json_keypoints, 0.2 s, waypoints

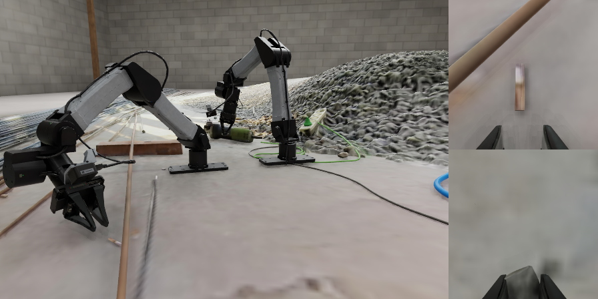R 306 -9 74, 5 20 -98, 94 -34 -2, 20. L -416 440 29, -67 -51 -53, -59 80 -2, 24. Camera -1052 344 304, 95 -24 -21, -25 -97 -1
{"right": {"points": [300.2, -33.9, 191.0, 287.8, -2.8, 74.1, 325.1, -16.1, 73.3]}, "left": {"points": [-335.0, 501.1, 92.7, -428.8, 457.3, 28.2, -402.7, 422.0, 29.1]}}

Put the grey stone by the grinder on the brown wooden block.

{"right": {"points": [299.9, -33.8, 190.9, 289.7, -3.5, 73.9, 322.7, -15.3, 73.2]}, "left": {"points": [-334.3, 498.8, 99.6, -429.9, 453.7, 38.7, -403.5, 418.6, 39.2]}}
